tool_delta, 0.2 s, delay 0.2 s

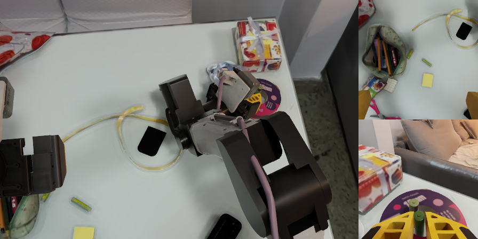R 156 746 449, 80 21 56, 57 -4 -82, 9. L -214 485 193, -4 90 44, 100 0 10, 94. Camera 786, 0 89 46, 100 0 0

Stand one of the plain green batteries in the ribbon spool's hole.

R506493500501501503495 L500500500
